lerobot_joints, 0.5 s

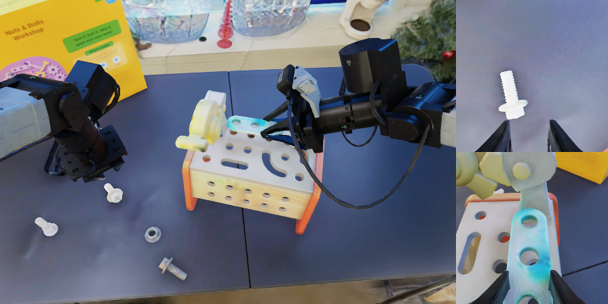R joints 35 100 71 -6 -32 -19, 351 -51 193, 27 83 -49, 95 -32 -2, 30. L joints -22 107 84 -58 -4 -47, 359 265 92, 16 0 -99, 43 -90 7, 29. Camera 15 71 631, 55 -8 -83, -12 -99 1
{"right_j1.pos": 34.5, "right_j2.pos": 100.3, "right_j3.pos": 71.2, "right_j4.pos": -6.2, "right_j5.pos": -31.9, "right_j6.pos": -19.3, "right_grip.pos": 31, "left_j1.pos": -22.3, "left_j2.pos": 107.3, "left_j3.pos": 83.5, "left_j4.pos": -57.7, "left_j5.pos": -3.9, "left_j6.pos": -47.5, "left_grip.pos": 29}

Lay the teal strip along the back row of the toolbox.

{"right_j1.pos": 34.5, "right_j2.pos": 100.3, "right_j3.pos": 71.5, "right_j4.pos": -6.2, "right_j5.pos": -31.9, "right_j6.pos": -19.3, "right_grip.pos": 21, "left_j1.pos": -21.4, "left_j2.pos": 111.8, "left_j3.pos": 85.5, "left_j4.pos": -59.6, "left_j5.pos": -6.4, "left_j6.pos": -54.5, "left_grip.pos": 30}
